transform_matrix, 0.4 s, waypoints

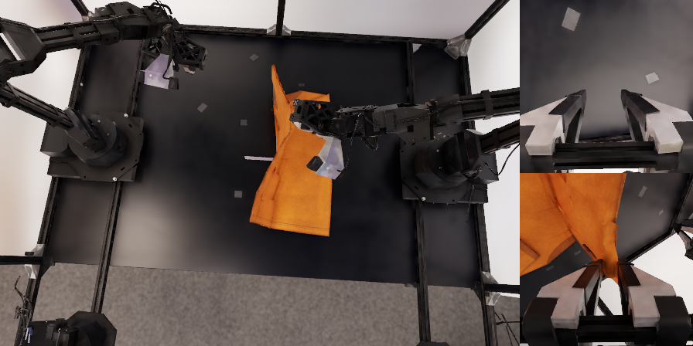R 43 -53 206, 33 56 -76, -1 81 59, 12. L 207 250 120, 9 0 -100, 16 99 1, 35. Camera -283 21 928, 26 1 -97, 6 -100 1
right matrix: -0.945 -0.007 0.326 0.043 0.188 0.805 0.563 -0.053 -0.267 0.593 -0.760 0.206; gripper: 0.012
left matrix: -0.984 0.157 0.089 0.207 0.157 0.988 -0.003 0.250 -0.088 0.011 -0.996 0.120; gripper: 0.035

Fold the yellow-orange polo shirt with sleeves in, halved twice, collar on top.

right matrix: -0.947 -0.019 0.321 0.040 0.190 0.773 0.605 -0.102 -0.260 0.634 -0.728 0.164; gripper: 0.000
left matrix: -0.984 0.156 0.089 0.207 0.156 0.988 -0.003 0.250 -0.089 0.011 -0.996 0.120; gripper: 0.036
